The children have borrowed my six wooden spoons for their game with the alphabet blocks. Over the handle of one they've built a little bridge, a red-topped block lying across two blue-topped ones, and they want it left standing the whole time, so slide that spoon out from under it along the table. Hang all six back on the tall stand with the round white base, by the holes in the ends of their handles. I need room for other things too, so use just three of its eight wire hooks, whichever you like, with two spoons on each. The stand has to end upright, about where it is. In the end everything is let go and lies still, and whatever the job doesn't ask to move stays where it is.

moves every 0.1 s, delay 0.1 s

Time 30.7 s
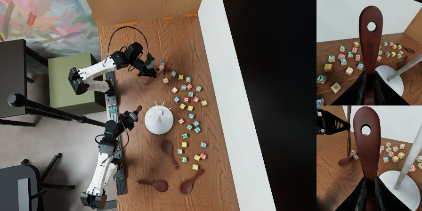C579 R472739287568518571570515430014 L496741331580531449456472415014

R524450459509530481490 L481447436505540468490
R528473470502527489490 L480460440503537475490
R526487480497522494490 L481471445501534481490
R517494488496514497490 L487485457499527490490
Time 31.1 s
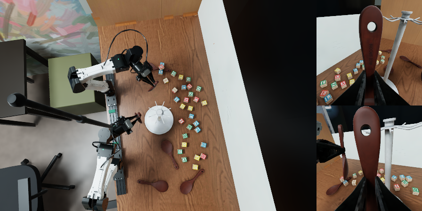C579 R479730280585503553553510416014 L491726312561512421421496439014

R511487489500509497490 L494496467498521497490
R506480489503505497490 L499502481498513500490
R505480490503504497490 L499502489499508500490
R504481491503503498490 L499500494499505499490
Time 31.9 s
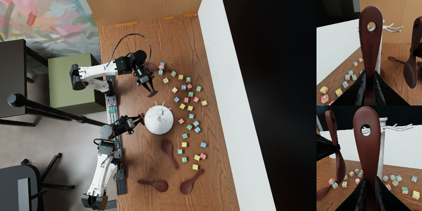C579 R482728278588502548548508413014 L490726306550511414414496449014

R500494498 L500500498
R500497500
hold
hold
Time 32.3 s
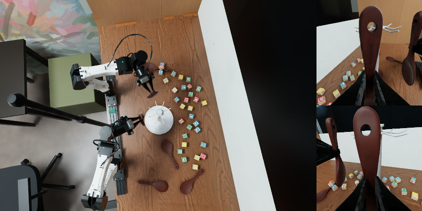C579 R482726277588501548547509412014 L490726305549510413413497451014

hold
hold
R504503498499501501490 L501503495500502502490
R509506495498503501490 L502506490500504503490
R512509494498505501490 L503508484499507504490
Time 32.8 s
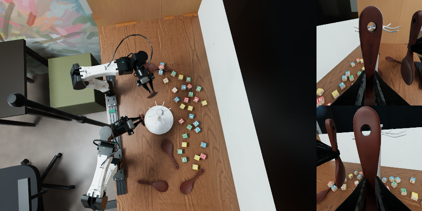C579 R483726276589501546545508411014 L490727304547511412412495453014

R512511494497505501490 L504507480499508503490
R507512498497503501490 L504506481499507503490
R504511501497501501490 L503504484500506502490
R501512503497500501490 L502500491500503502490
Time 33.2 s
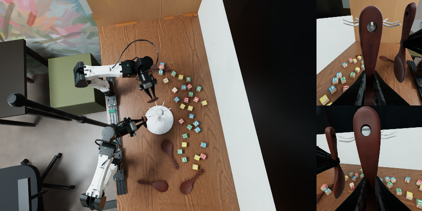C579 R486726274591501542542508409014 L491731297538511408408491461014

R501512503497500501490 L501498497
R501512503497500501490 L501497500
R501512503497500501490 L501498500
R500512503497500501490 L501498500
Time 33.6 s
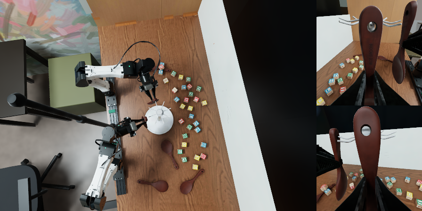C579 R486726274591501542541508409014 L491730296537512408408490462014

R500511502497500501490
R500508501
R500504500
R500503500
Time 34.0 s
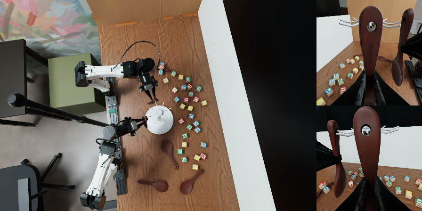C579 R486729274591502542541507409014 L491730296537512408408490462014

hold
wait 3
R501501501 L501501499
R503501501 L502502498500501501490
R504501502499501501490 L502502497
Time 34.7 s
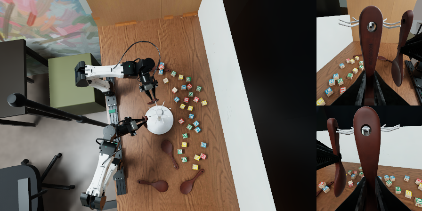C579 R487730274591503541541506409014 L491730296536512407408490463014

R505501502 L503502496500502501490
R503499502 L501501497
R502495501
R501494501
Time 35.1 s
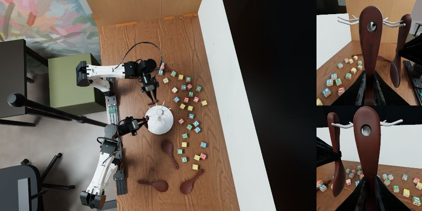C579 R487731274591504540540504408014 L492731295535512407408488464014

R501494501
R501494501
R501494501
R501495501
R501494501
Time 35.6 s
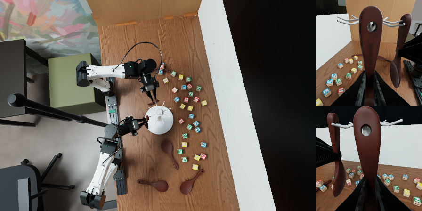C579 R487731275591504540540504409014 L492731295535512407407489464014

R500495501
R500495501
R500495501
R500496501
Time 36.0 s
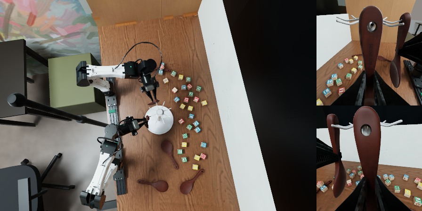C579 R488730275591504540540506409014 L492731295535512407407489464014

R500498500
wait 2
R501501501499501500490 L501500498
R502501502 L501500496500502500490
R506501503498502500490 L503501492500503501490
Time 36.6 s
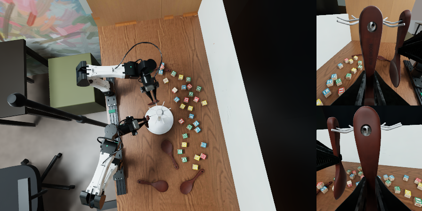C579 R488730275592504540540505408014 L492731294534512407407489465014

R509501503498503500490 L504502490500504501490
R510501503498504500490 L503503489500504501490
R509501503498503500490 L502503490500504501490
R505501501 L501502494
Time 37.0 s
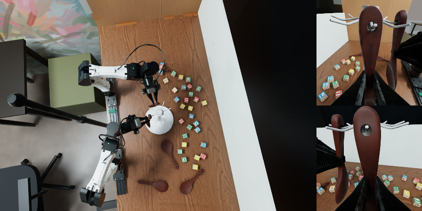C579 R491731276593505537537504407014 L493732291529513405406487469014

R502500500 L501501498
hold
hold
hold
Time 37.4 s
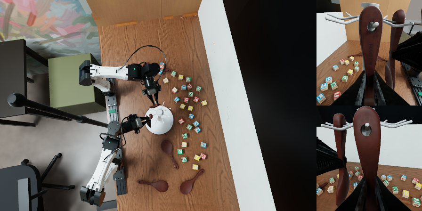C579 R492731276593506537536503407014 L493732290529513405405488470014

R501499500499501500523 L500500500499500500523
R501499499499501500523 L500500500499500500523
R501499499500501500517 L499501500499500501518
L499503500
